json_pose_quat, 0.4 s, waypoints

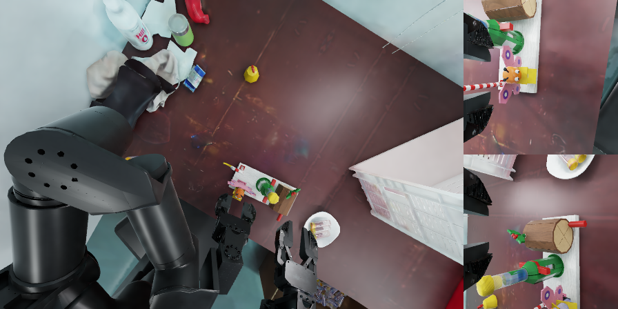R 397 -78 219, 57 26 -78, -42 91 0, 35. L 306 75 165, 27 12 -95, -47 88 -3, 40. Camera 406 224 778, -4 -4 -100, 77 -63 0
{"right": {"position": [0.397, -0.078, 0.219], "rotation": [0.326, -0.202, 0.921, 0.070], "gripper": 0.035}, "left": {"position": [0.306, 0.075, 0.165], "rotation": [0.149, -0.241, 0.959, 0.023], "gripper": 0.040}}

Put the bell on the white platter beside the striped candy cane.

{"right": {"position": [0.396, -0.078, 0.218], "rotation": [0.326, -0.201, 0.921, 0.070]}, "left": {"position": [0.360, 0.143, 0.221], "rotation": [0.011, -0.405, 0.905, -0.126], "gripper": 0.041}}
